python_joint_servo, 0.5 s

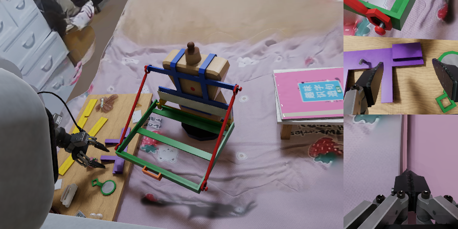R joints -150 13 88 108 90 -28 10, 390 -504 75, 50 -2 -87, -5 -100 -1, 4. L joints 121 25 -51 -89 -55 -11 48, 418 308 108, 8 -55 -83, -99 -13 0, 61. Camera 1 -193 860, 61 29 -74, 19 -96 -22
right.servo_j([-2.615, 0.230, 1.529, 1.879, 1.578, -0.489, 0.171])
right.gripper.move(0.004)
left.servo_j([2.120, 0.441, -0.893, -1.560, -0.955, -0.195, 0.834])
left.gripper.move(0.061)

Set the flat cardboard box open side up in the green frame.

right.servo_j([-2.575, 0.238, 1.556, 2.001, 1.704, -0.494, 0.379])
right.gripper.move(0.000)
